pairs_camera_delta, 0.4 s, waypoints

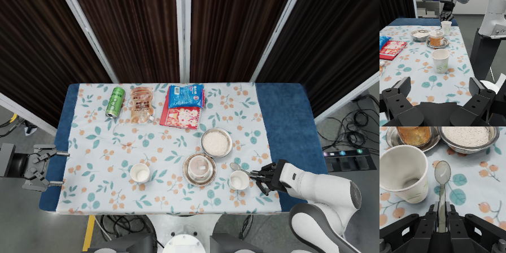R 257 193 831, -57 3 82, 46 -82 34, 9. L -413 139 696, 90 16 41, 1 92 -39, 85. Camera 882, 2 -39 -92

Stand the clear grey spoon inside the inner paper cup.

R: position x=-14 y=-62 z=-84 rotation rx=-1.6 ry=+2.2 rz=-1.8 grip=-8 | L: position x=+0 y=+0 z=+0 rotation rx=-0.1 ry=+0.0 rz=+0.0 grip=-1
